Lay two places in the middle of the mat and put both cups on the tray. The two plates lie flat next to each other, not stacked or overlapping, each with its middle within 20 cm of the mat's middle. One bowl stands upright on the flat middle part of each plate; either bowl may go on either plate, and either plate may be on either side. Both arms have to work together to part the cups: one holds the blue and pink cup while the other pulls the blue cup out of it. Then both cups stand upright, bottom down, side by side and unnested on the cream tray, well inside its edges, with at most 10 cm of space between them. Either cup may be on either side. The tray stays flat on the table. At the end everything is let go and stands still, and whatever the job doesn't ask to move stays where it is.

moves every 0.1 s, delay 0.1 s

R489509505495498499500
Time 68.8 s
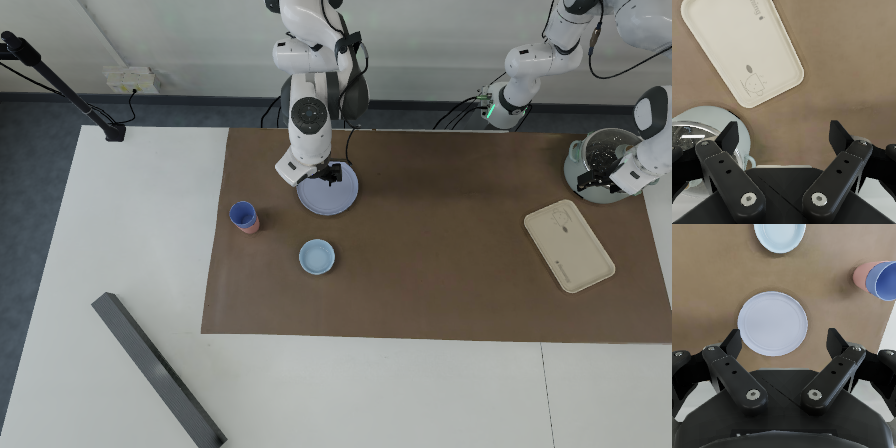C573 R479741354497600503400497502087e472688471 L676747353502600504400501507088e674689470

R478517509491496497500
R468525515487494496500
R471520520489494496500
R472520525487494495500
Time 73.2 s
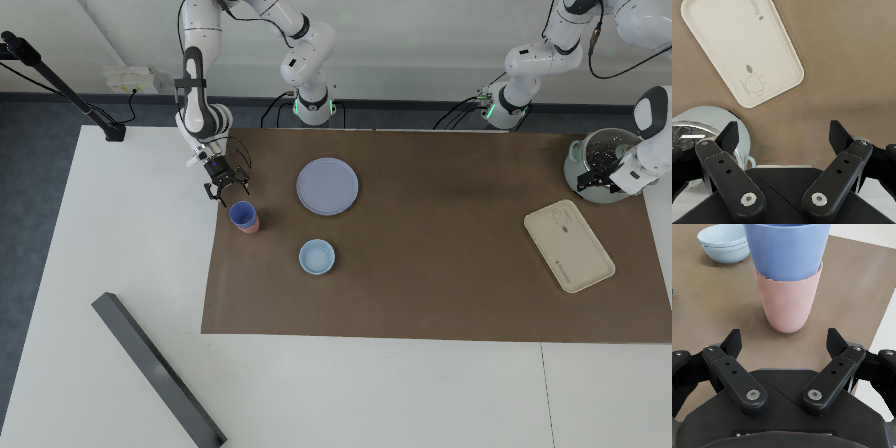C573 R409810365547546425415501447087e410716505 L676747353502600504400501507088e674689470

R499495494495499499500
R499496495495499498500
R499497496496499498500
R500498497
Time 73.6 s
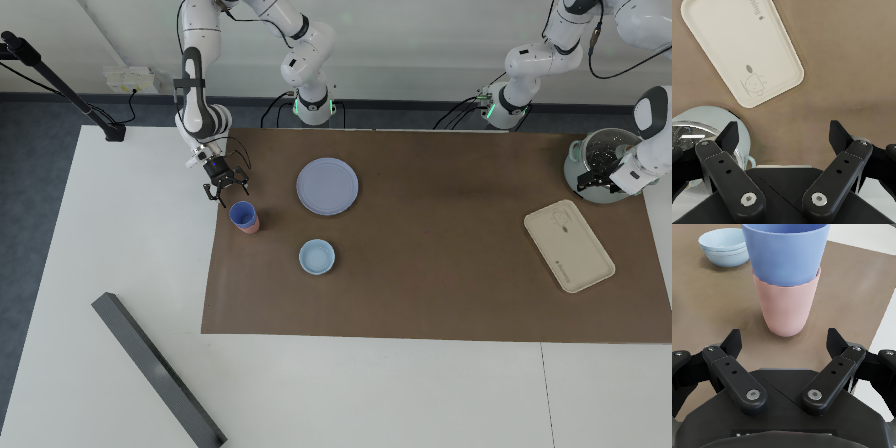C573 R409809364548544424416500446087e409718506 L676747353502600504400501507088e674689470

R500499498
hold
hold
hold
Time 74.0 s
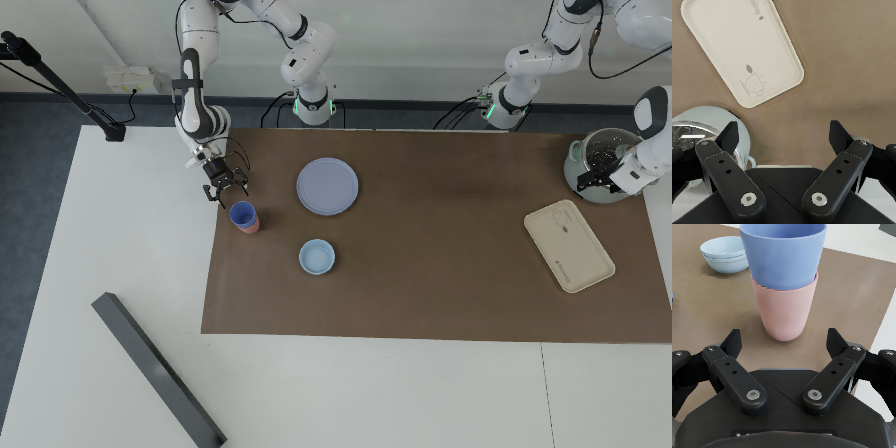C573 R409809363549540423416500446087e407720507 L676747353502600504400501507088e674689470

hold
R500501502
R499501502
R499501502
R499501502
R500501502
R500501502
R500501502
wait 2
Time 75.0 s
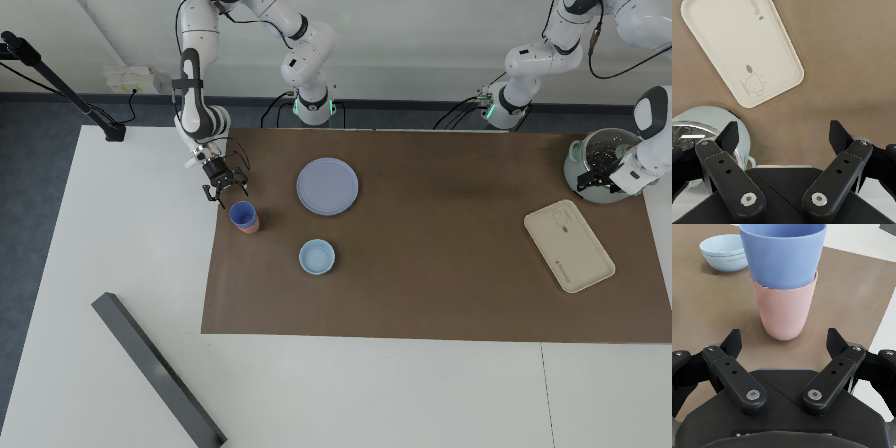C573 R409809363549542423416500446087e407720507 L677747353502600504400501507087e674689470

hold
R502500501
R502500500
R502500500
R509503488
R517506475
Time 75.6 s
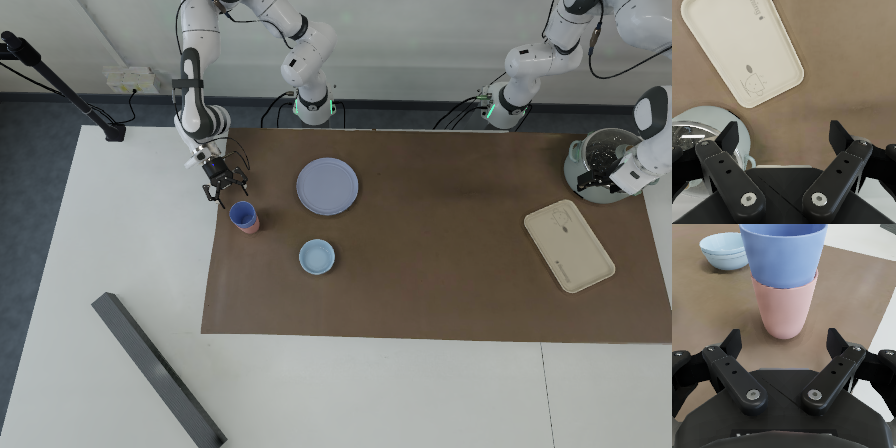C573 R409809363549542424416500446087e407719506 L677747353502600504400501507087e674689470

R515506476
R515507470
R513506466499504498500
R512506462498504498500
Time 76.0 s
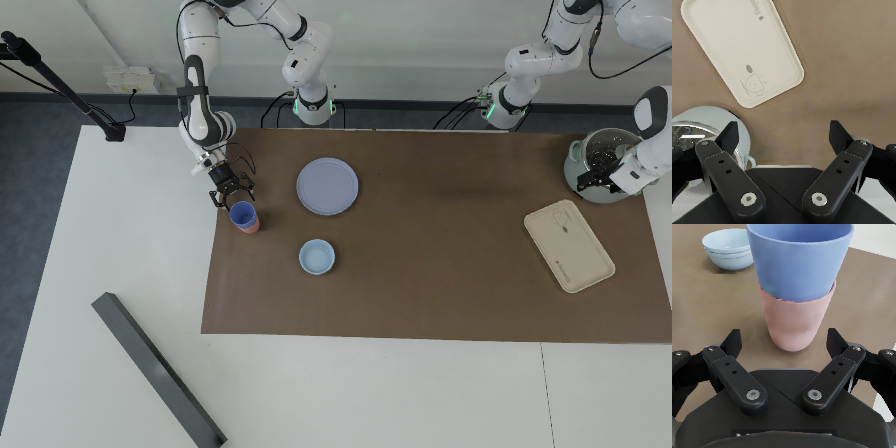C573 R416811357550545426418499443087e406720500 L677747353502600504400501507087e674689470

R513505459498504497500
R507504468498504496500
R500502477497504496500
R495501486497504496500
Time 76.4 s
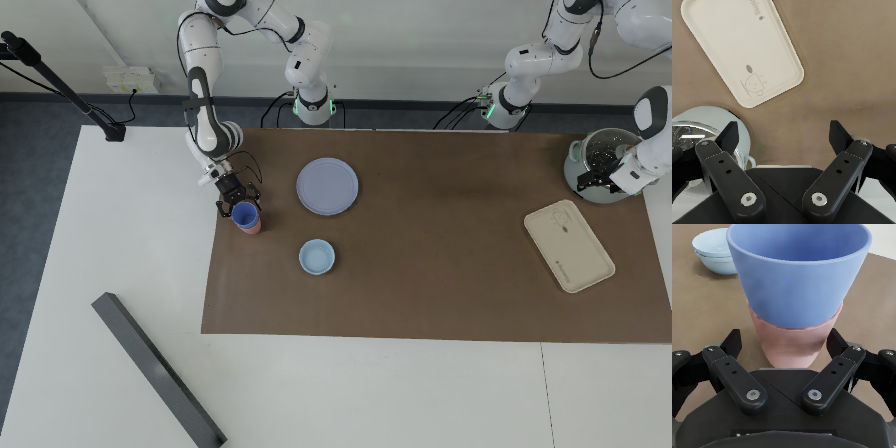C573 R421812350550546427418498443087e403722494 L677747353502600504400501507087e674689470

R492500491497505496500
R492500492497504496500
R493499492497504496500
R495499493497503496460
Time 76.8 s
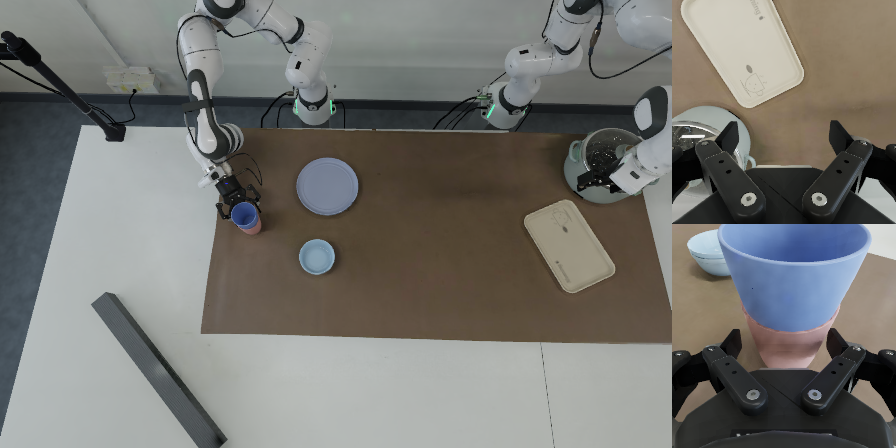C573 R420813349549545426417499444087e402723493 L677747353502600504400501507087e674689470

R498499495498502497460
R500500496498501499460
R500500498499500500460
R500500499500500501460
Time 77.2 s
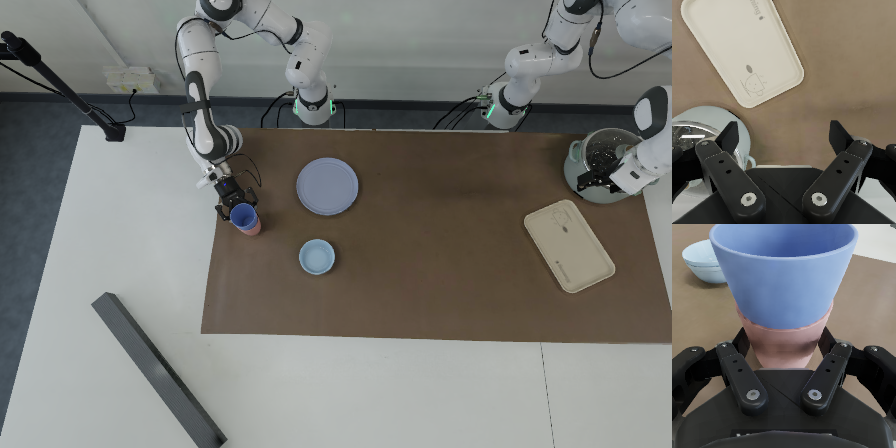C573 R419812347549542424415502447073e400727494 L677747353502600504400501507087e674689470

R501500500500500502460
hold
hold
hold
hold
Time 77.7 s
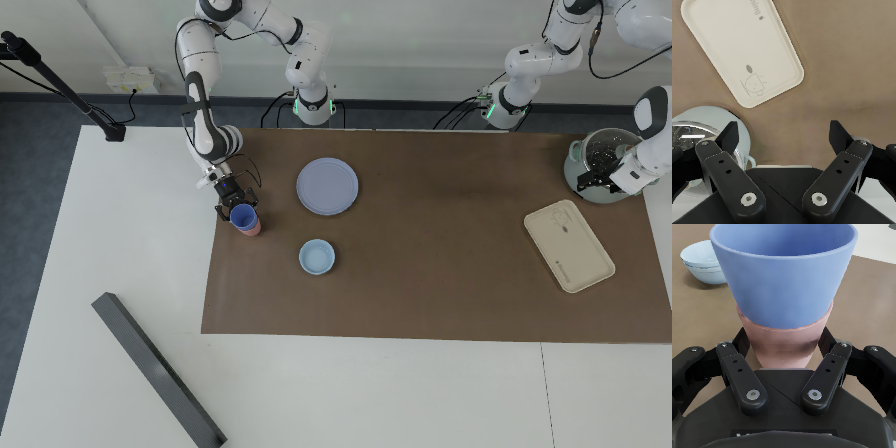C573 R419812347549542423415501447073e400727494 L677747353502600504400501507087e674689470

hold
R501500502
R501486502
R501471502
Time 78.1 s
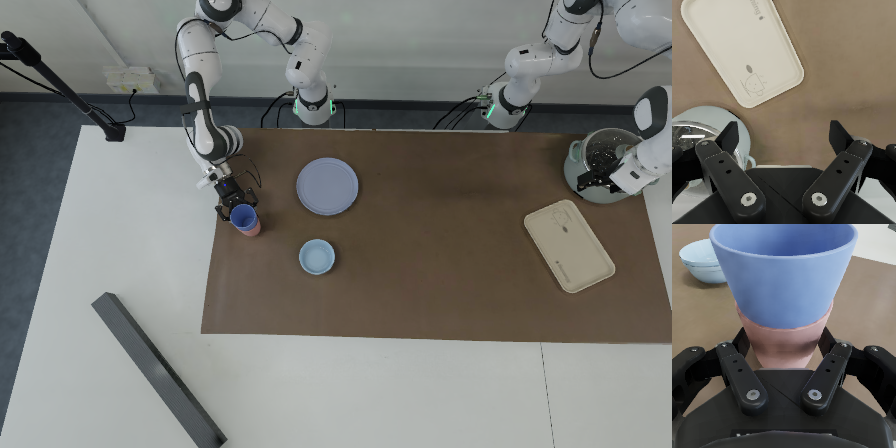C573 R419812346548542423415500447073e400727494 L677747353502600504400501507087e674689470

R501458503
R499452506
R500467509504499499490
R503484512505499499490
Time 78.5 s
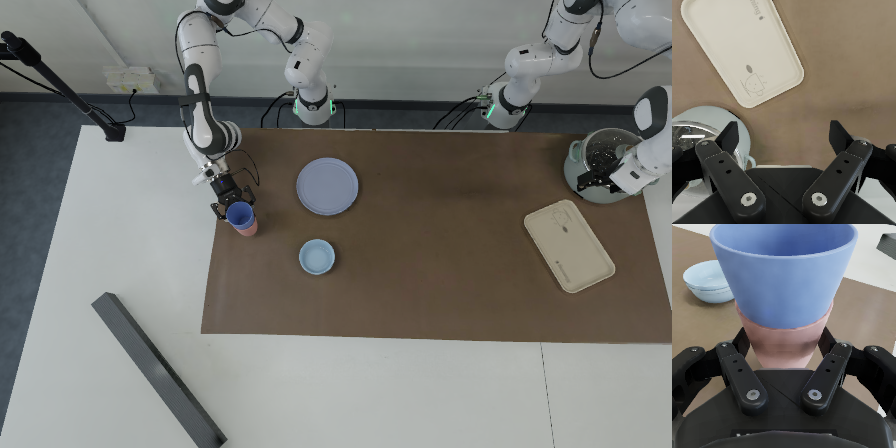C573 R418798344547539421415497448073e403723495 L677747353502600504400501507087e674689470

R504498512505498498490
R506502510504498498490
R505502509504499497490
R504501509504499497490
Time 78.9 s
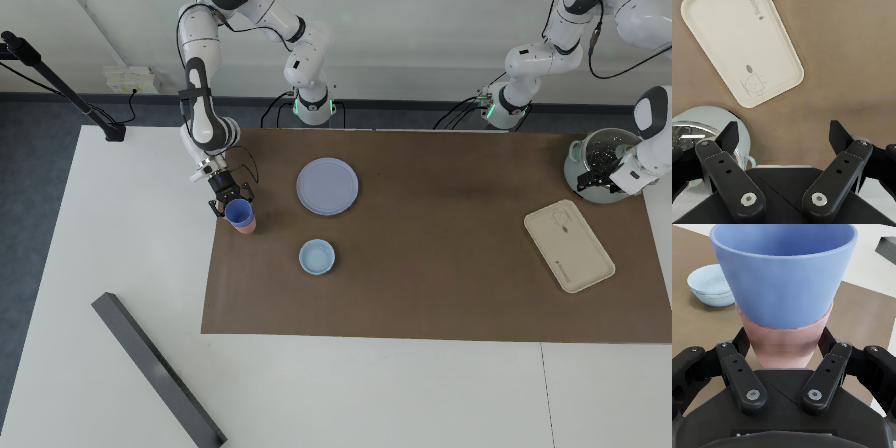C573 R419798345547541422415497447073e405719496 L677747353502600504400501507087e674689470

R502501508503499498490
R501501506
R501501503
R501500501
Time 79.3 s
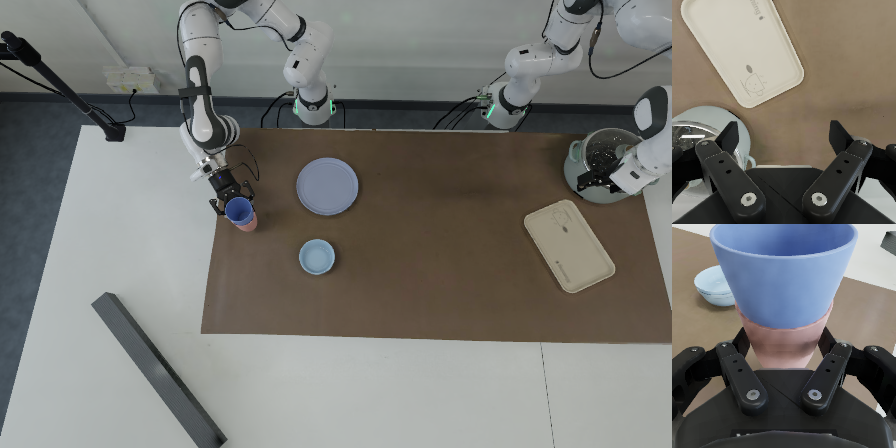C573 R419798347549542423415500447073e406718497 L677747353502600504400501507087e674689470

hold
hold
hold
hold
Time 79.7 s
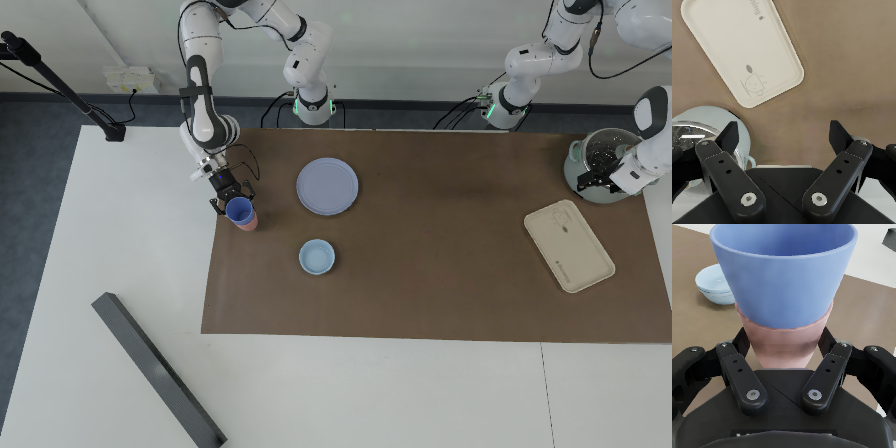C573 R419798347549543424416500446073e407717497 L677747353502600504400501507087e674689470

hold
R515499501500497500490 L490503501500500500460
R530498503500495500490 L479505503500499501460
R543497504500493499490 L470508504500499501460
R537497504500494500490 L471508504500498501471
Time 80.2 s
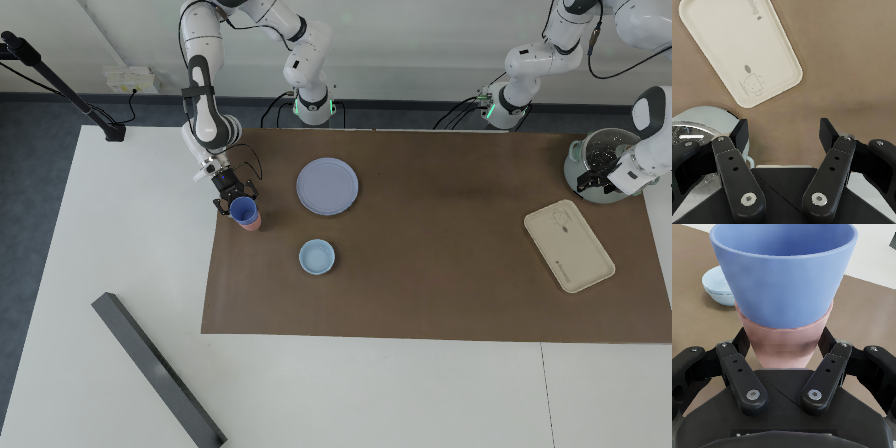C573 R424797347551543425417500444073e407717497 L674748353502600504400501507064e673689470

R537498505500495500490 L469509505499498501486
R537498506500495500490 L467510505498498502495
R541498506500494500490 L464510505498498502500
R533498505499496500490 L470508505498498502500
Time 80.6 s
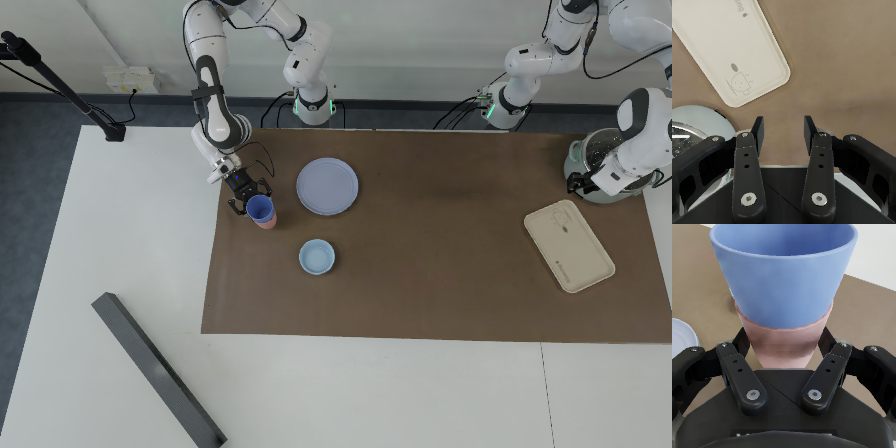C573 R437796349557542430422501437073e408716496 L666750354501600505400501507043e672689470

R534498504499496501490 L470508506498498502500
R536498504499495501490 L469508507497498502500
R542497504499495500490 L466509507497497502500
R534498502499496500490 L471507508497498502500
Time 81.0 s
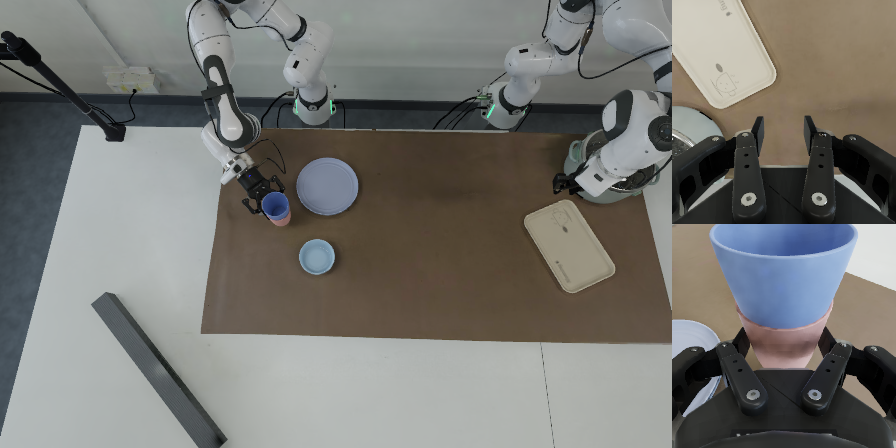C573 R451795352563543435428501431073e409715496 L656753355500600505400500506042e671689470

R536498501499496500490 L470506509498498502500
R538498500499495500490 L469506509498498502500
R544497500499495499490 L466507509497497502500
R536498498499496499490 L471506508497497502500
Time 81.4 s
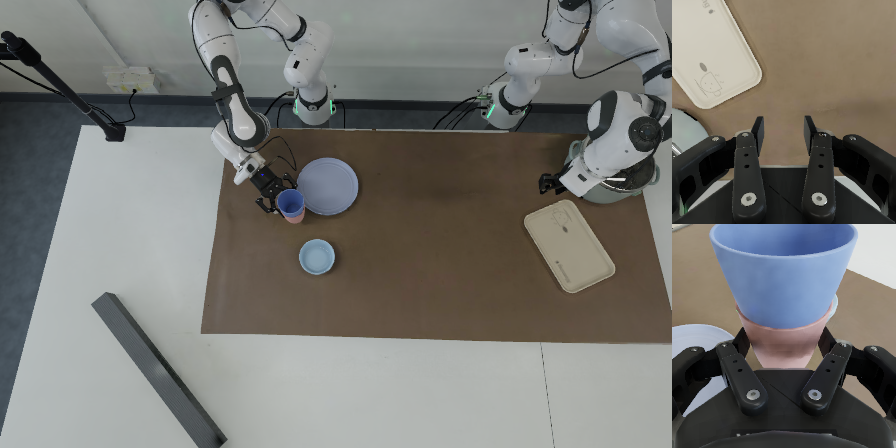C573 R463795354567544440433501426073e409715494 L648755356499600505400499505042e670689470

R538498498499496499490 L471507509497498502500
R540497499498496499490 L470507509498498502500
R544497500498495498490 L467507509498497502500
R537496499498496498490 L471506508498497502500
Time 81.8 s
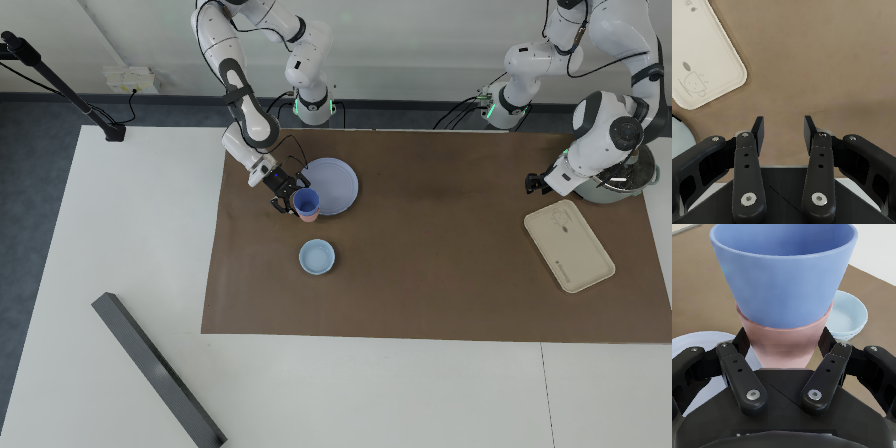C573 R473796355570545444438500422073e409714491 L640757357499600504400498504042e669689470

R539496499498496497490 L470507507497498502500
R541496499498496497490 L469508507498498502500
R546496499498496497490 L466509507498498503500
R539496498498497496490 L471508506498498502500
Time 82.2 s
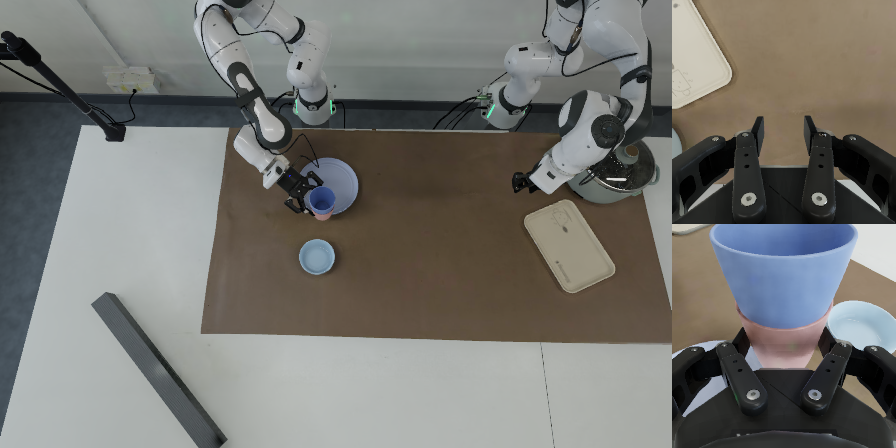C573 R486796357574546450444500417073e409715485 L631759359498600504400498503042e668689471

R540496499498496496490 L470509505498497502500
R542497499498496496490 L468509505498497503500
R545498500498495496490 L465511505498497503500
R538499499498497496490 L470510504499498503500
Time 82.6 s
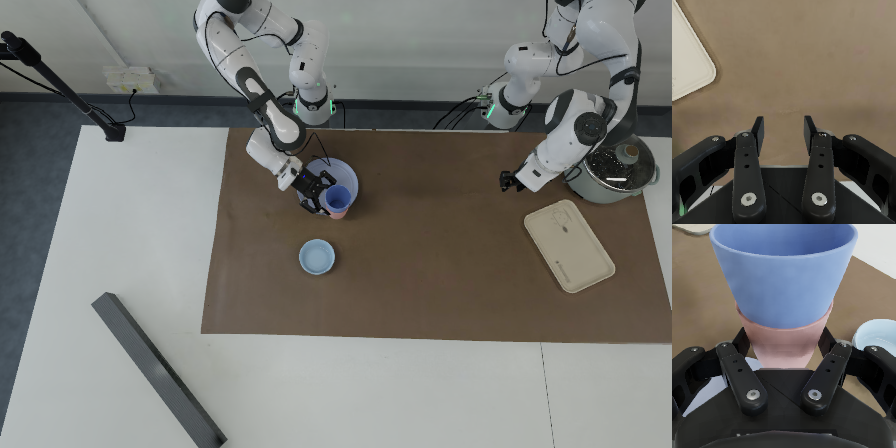C573 R499796358577546456450499413073e409716479 L623761360497600502400497501042e667689471

R540500499499497496490 L469510504499498502500
R541502499499496496490 L467510503499498502500
R546503500499495495490 L464510503499498503500
R538503499499496496490 L469509502499498502500
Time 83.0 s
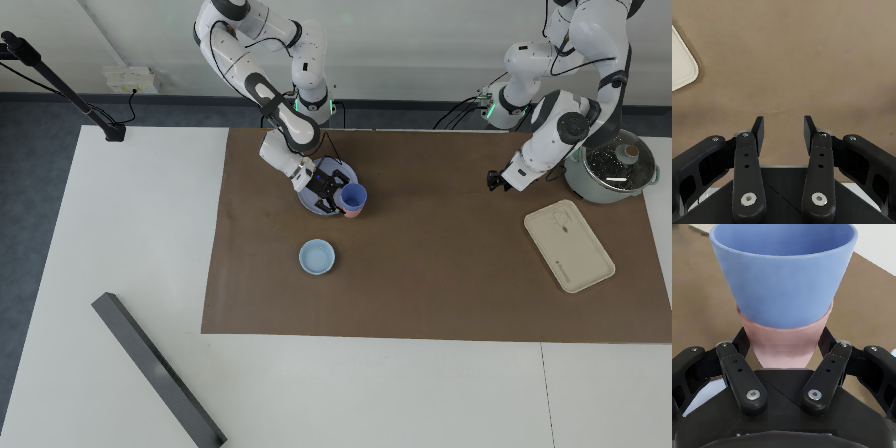C573 R509797360579546460455499410073e409717473 L616763361496600502400496501042e666689470

R539503497499496496490 L468509502499498503500
R541503496499496496490 L467508502499497503500
R545503495499495496490 L464509502499497503500
R538502493499497496490 L468507502499498502500
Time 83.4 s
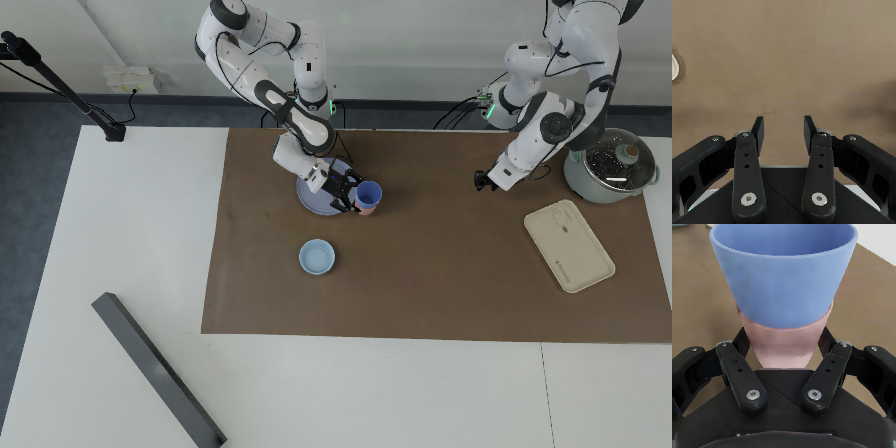C573 R523799363582546467463500407073e410719464 L606766363495600502400495499042e665690468

R539504493499496496490 L467507501499498502500
R541505493499496496490 L466506500499498502500
R545506494499495496490 L463507500499498502500
R538505493499496496490 L468505498499498502500
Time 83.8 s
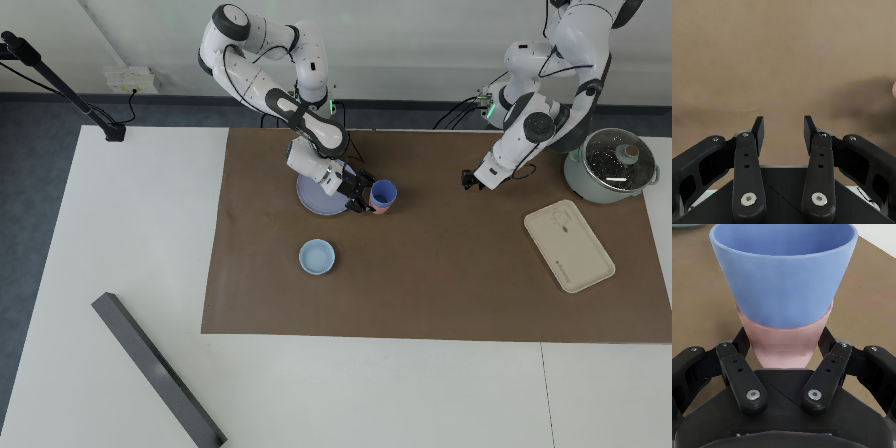C573 R533800364584546472468500405073e412721456 L599768364494600502400494498042e664690467

R540505493499496496490 L468506498498498502500
R542506494499496496490 L467506497498498502500
R545507494499495496490 L465506498
R539507494499496496490 L469505498
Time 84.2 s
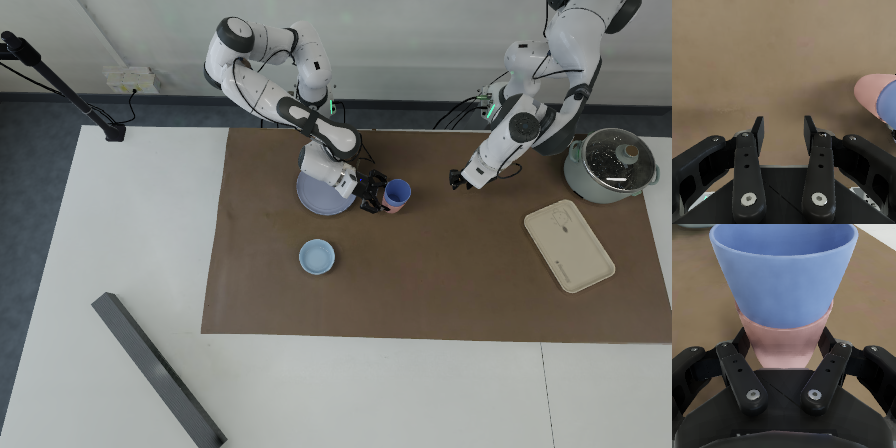C573 R547802366587545478476500403073e417724446 L589771366491600502400491497042e662691464

R536507493499497496490 L472504497
R531506492499498497490 L475504495
R528505492499498497490 L478503494498498500500
R525505492500499497490 L480503494
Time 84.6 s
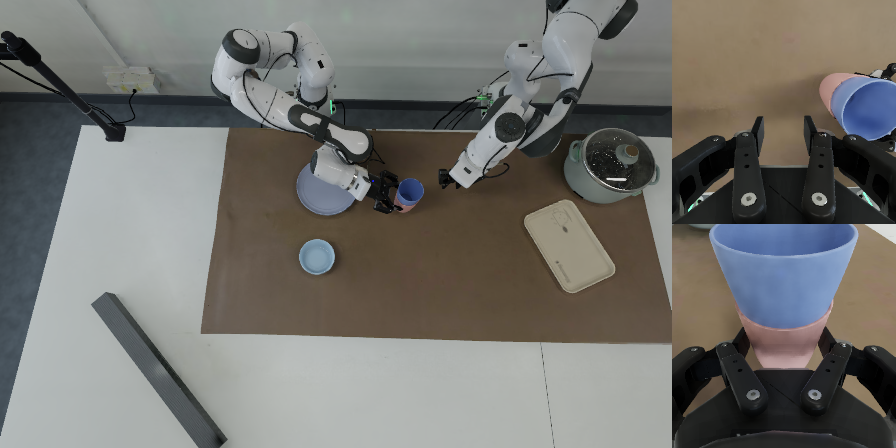C573 R555803367588545482480500402073e421726439 L583772367491600502400491497042e661692462

R521505491500499497490 L483502495
R518505491500500497490 L485501495
R516505491500500497490 L486501495
R515504492500500497490 L487500495
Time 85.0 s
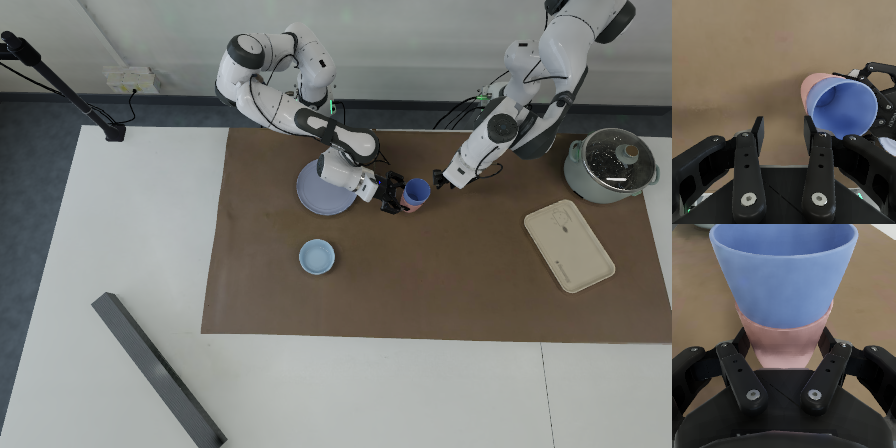C573 R560804367588545485483500401073e424727436 L579773367491600502401491496042e660693460

R515504492500500497490 L487501495
R516504493500500497490 L487501495
R514504493500501497490 L489501494
R511504492501501497490 L490500494
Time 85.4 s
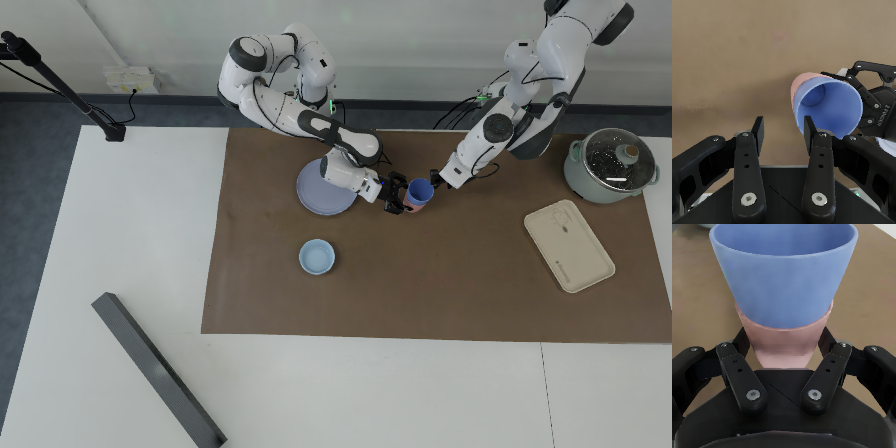C573 R563804367588545486485499401073e425727434 L577774367491600502401491496042e659693459

R508504491501502497490 L492499494
R506503491500502497490 L493499494
R506503491500502497490 L494499494
R506503492500502497490 L494499495
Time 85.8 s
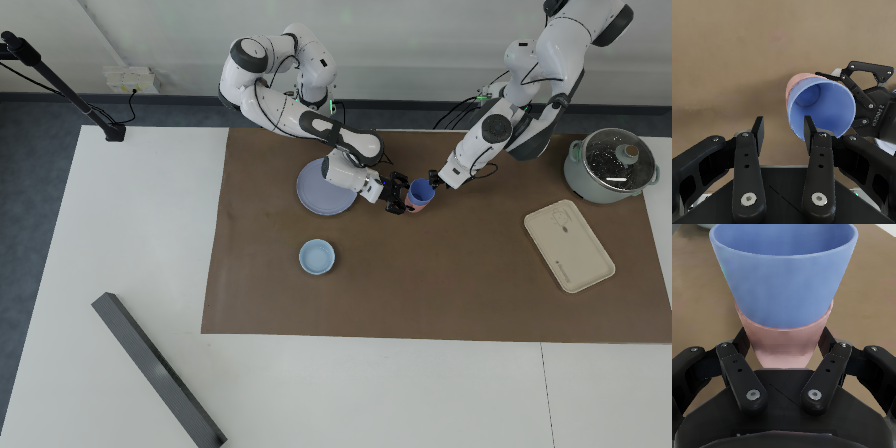C573 R564804367588545486485500401073e426728433 L577774367491600501401491495042e659694458

R506503493500501497490 L494499496
R505502495 L496500497
R503501497 L498500498
hold
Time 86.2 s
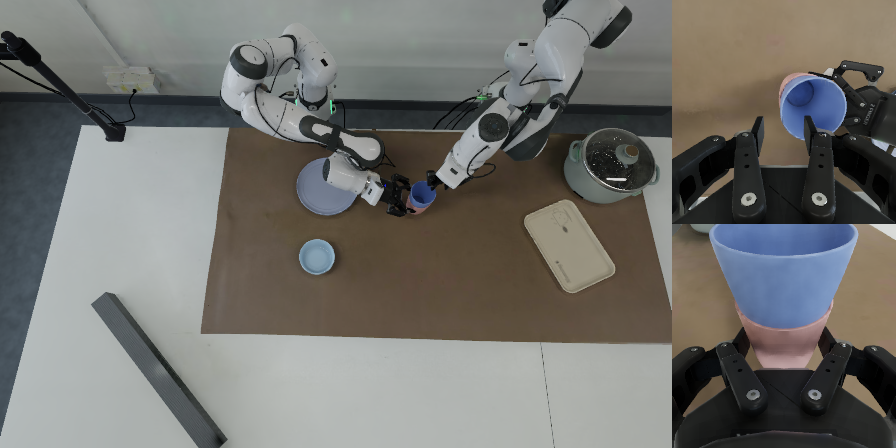C573 R566805365589542486483502401073e426732431 L575774366491600500401491495042e658694458

hold
R498499501
R498499501
R498499501
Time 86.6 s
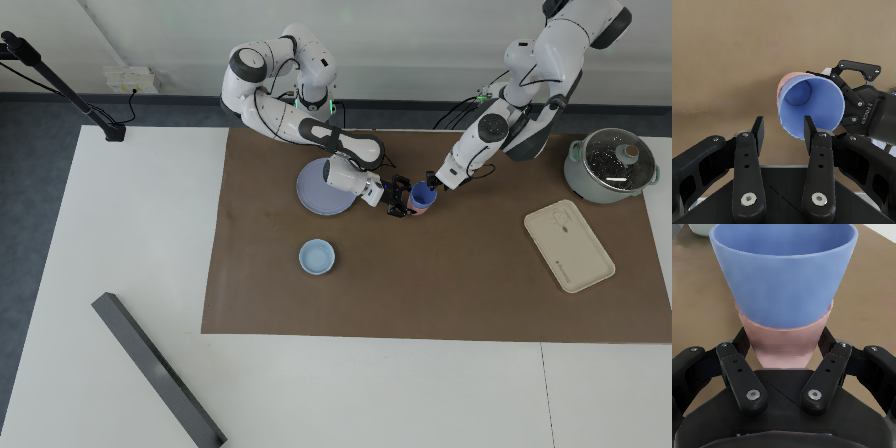C573 R566805365590542485484501401073e425733430 L575774366491600500401491495042e658694457

R498499501
R498499501
R498499501
R498499501
R498499501
R498500501
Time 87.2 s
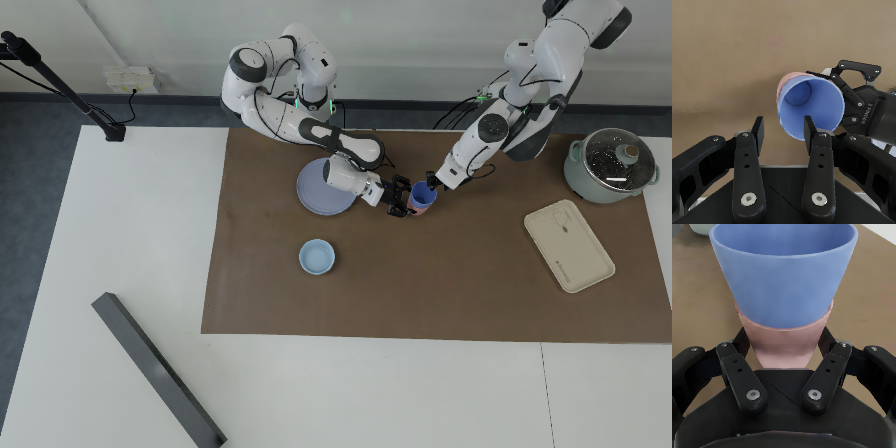C573 R566805365590542485484500401073e425733430 L575774366491600500401491495042e658694457

R498500501
R498501502
R499501502
R499501503
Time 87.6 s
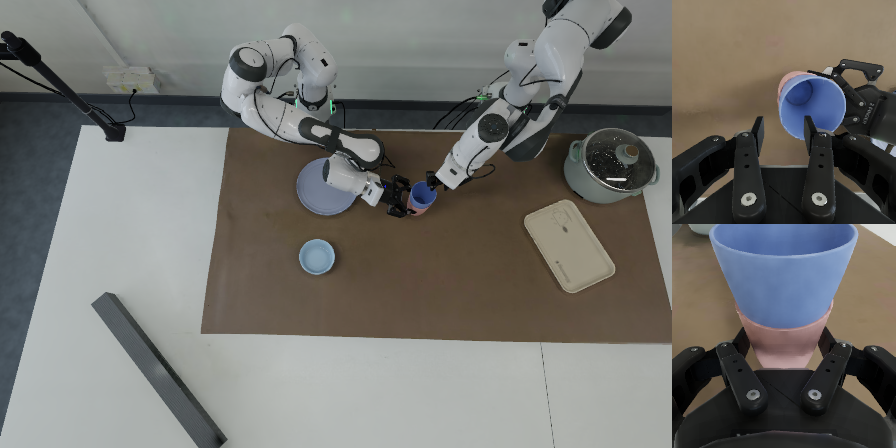C573 R566805364590542485484500401073e425733431 L575774366491600500401491495042e658694457

R500501503
R500501503
R500501503
R500500503
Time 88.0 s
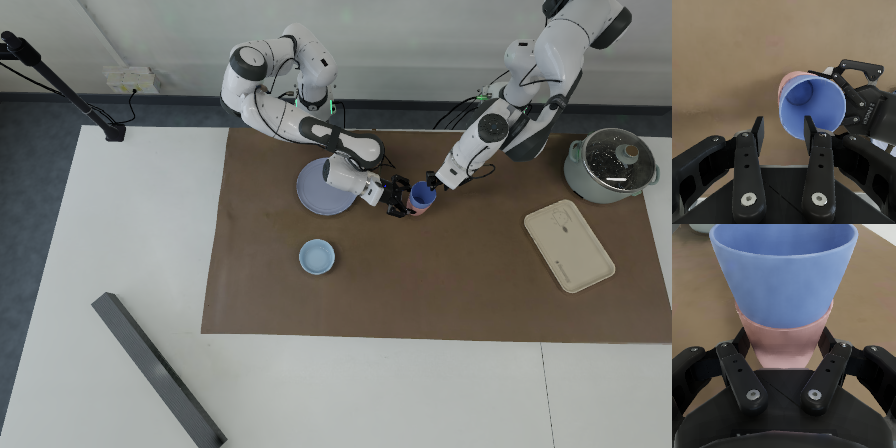C573 R565805365589542485484499401073e426732431 L575774366491600500401491495042e658694457

hold
hold
hold
hold
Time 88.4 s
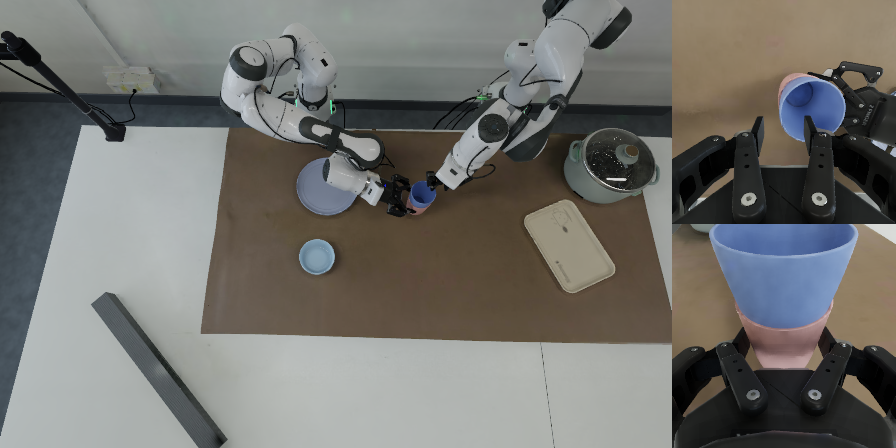C573 R565805365589542485484500401073e425732431 L575774365491600500401491495042e658694457

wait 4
R500506499 L500515501
R500512499 L499530501
R500518499 L498544501
R501516499 L498538500
R503517499 L497534500
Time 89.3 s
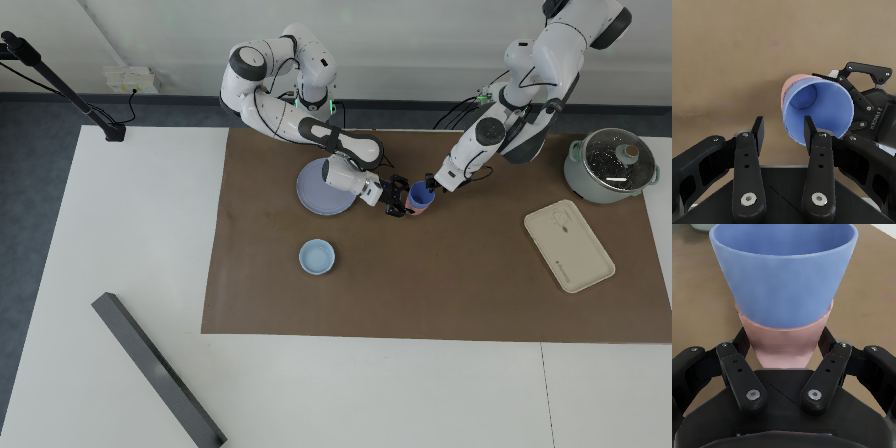C573 R564808366589543486483501401073e425732431 L575781366491600500401491495042e658694457

R505516499 L497529499
R507515498 L497528499
R507514498 L497529499
R508511497497499498490 L496523499
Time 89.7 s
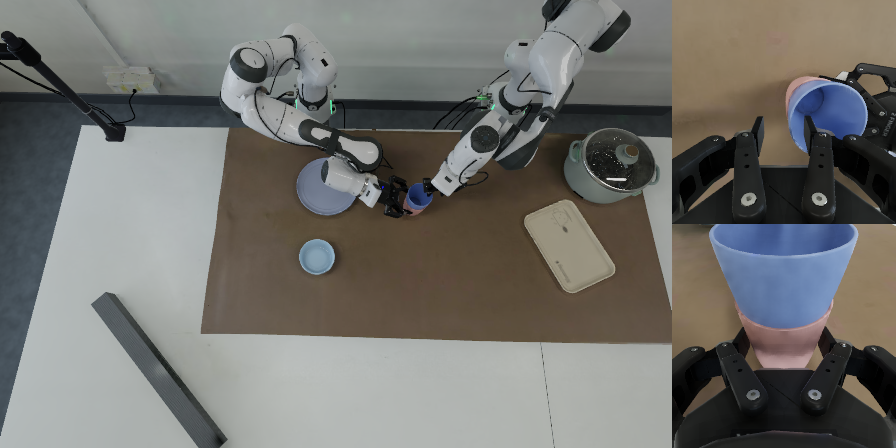C573 R564811366588545486483503401073e425733430 L575788366491600500400491495042e658695455

R508508496497500497490 L496516499
R508506495497500497490 L496510499
R507505495497500497490 L496507499
R507505494496500498490 L496506499499499501460
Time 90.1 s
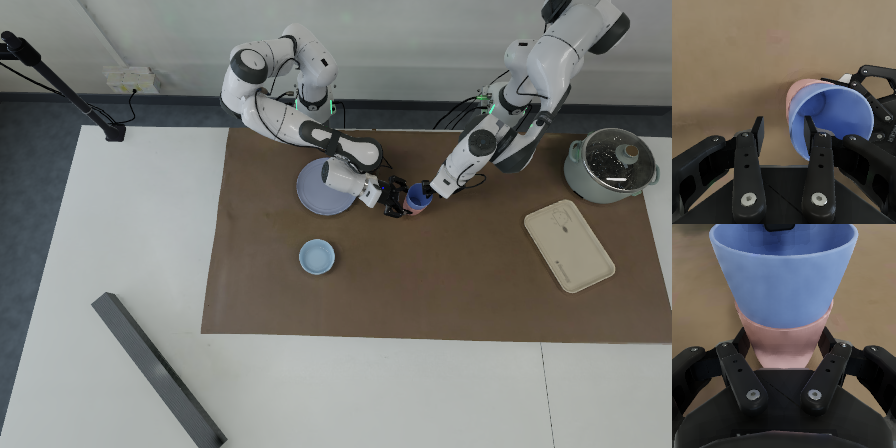C573 R564811367589545487484503401073e426733430 L575791366491600500400491495042e657695454

R507505494496500498490 L496506499500499501460
R507505495497500498490 L497505500500500501460
R507503496499500497490 L499503500500500500474
R505503496 L499501500500500500489
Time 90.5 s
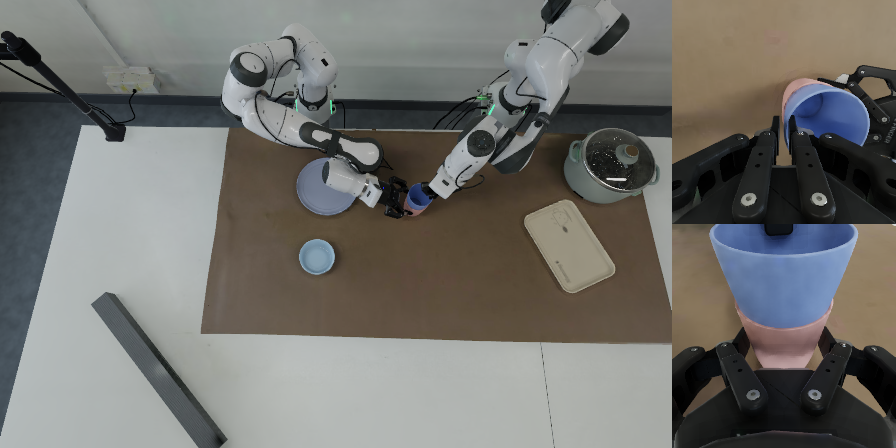C573 R564812366589544486484500401073e425736429 L575792366490600499401490495004e657696454

R504503497
R503503498
R503503498
R502502498
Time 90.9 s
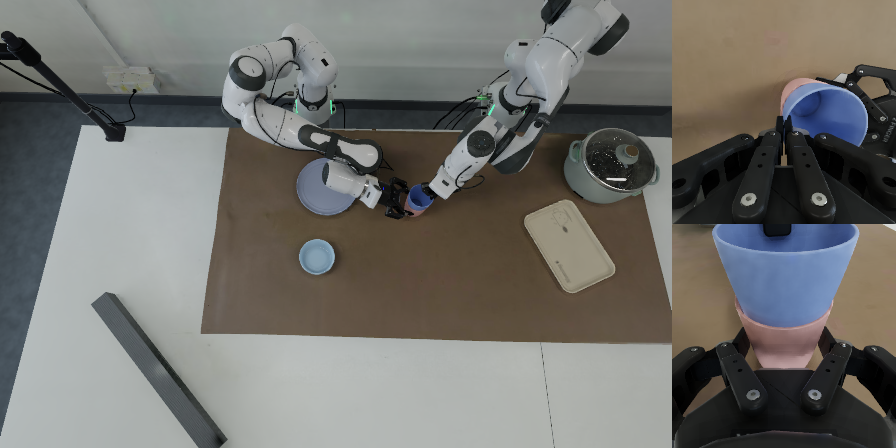C573 R565812366589542486484500401073e424738428 L575792366491600499401490495004e657696454

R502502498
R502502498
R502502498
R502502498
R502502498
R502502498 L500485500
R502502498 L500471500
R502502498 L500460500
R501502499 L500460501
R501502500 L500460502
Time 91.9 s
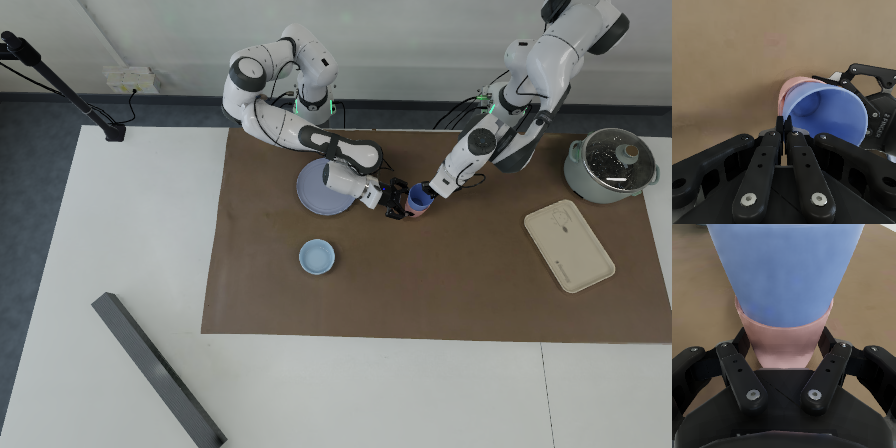C573 R565812365590542485484500401073e425738428 L574788365491600499401491495004e657695454

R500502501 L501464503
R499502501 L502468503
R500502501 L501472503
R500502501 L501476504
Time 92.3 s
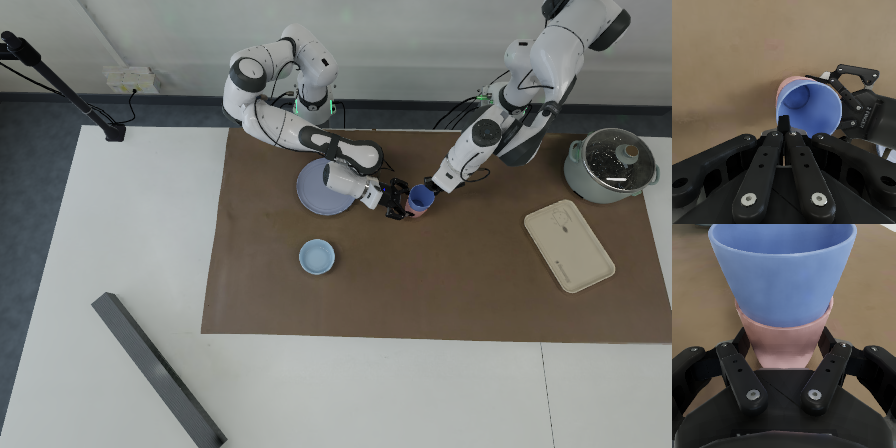C573 R566812365590542485484500401073e425739428 L574780364491600498401491495001e658695456

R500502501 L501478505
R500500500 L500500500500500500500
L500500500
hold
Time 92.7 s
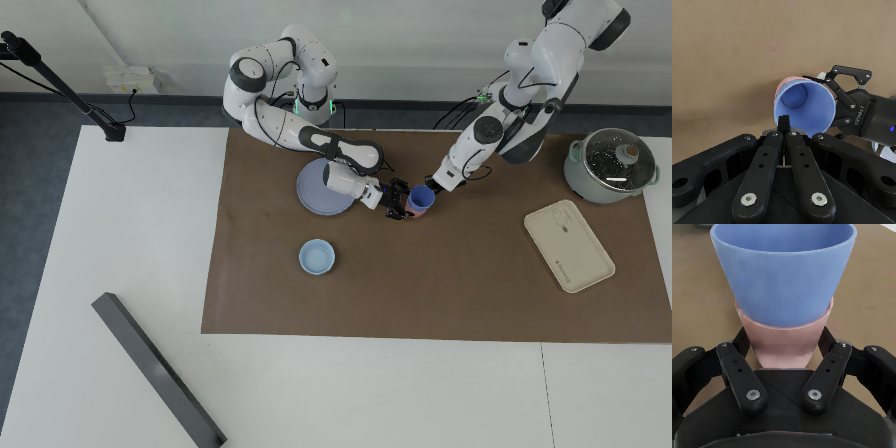C573 R566812365590542485484500401073e425739428 L574777364491600498401491495001e658694457

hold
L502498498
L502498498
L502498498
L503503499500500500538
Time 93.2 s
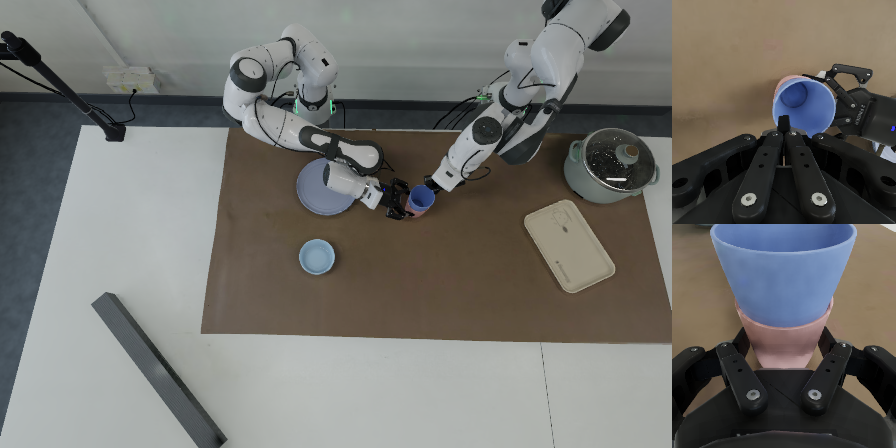C573 R566812365590542485484500401073e425739428 L574778365491600498401491495001e657695456

L504509499500500500538
L504514499501500501537
L504518500501500501525
L504519500502500501513
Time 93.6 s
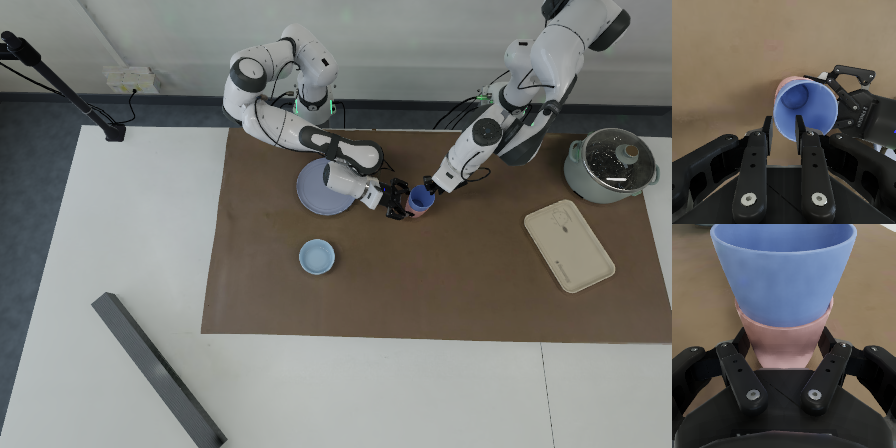C573 R566812365590542485484500401073e425739428 L574780364491600498401491495032e657695456

L504519501
L503520501
L502520501
L501517501
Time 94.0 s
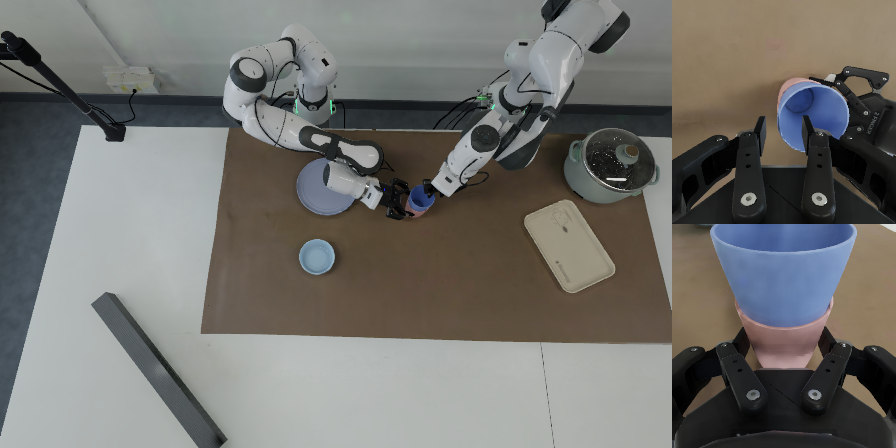C573 R566812365590542485484500401073e425739428 L575786364491600499401491494038e657695455

L501515501
L501512501
L502511500
L502511500
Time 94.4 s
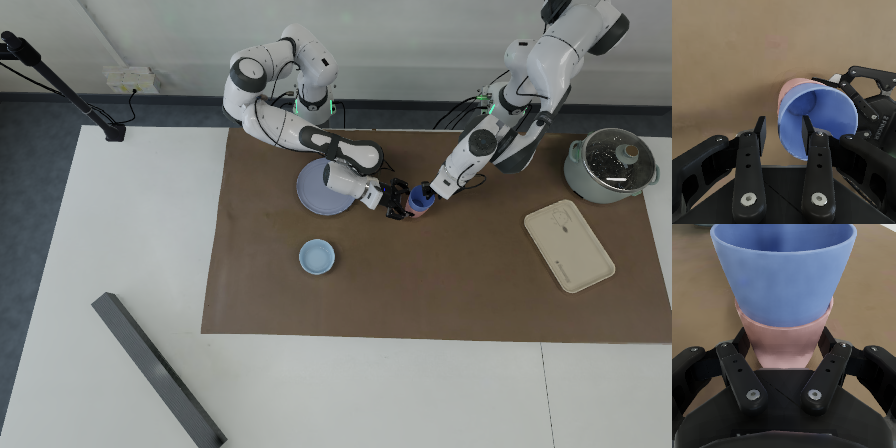C573 R566812365590542485484501401073e425739428 L575790364491600499401491494038e657696454

L502509500
L502509500
L502509500
L502507499
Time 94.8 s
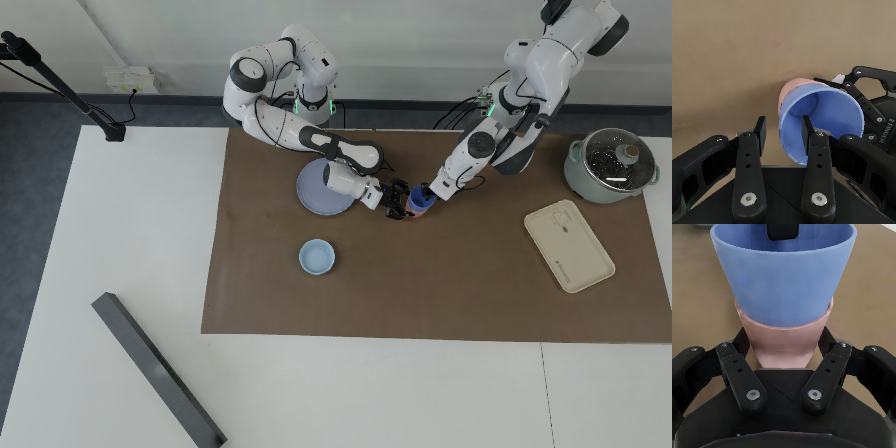C573 R566812365590542485484501401073e425739428 L575792365490600499401490494038e657696453

L502505499
L501503499
L501502499
L501501499500501500462
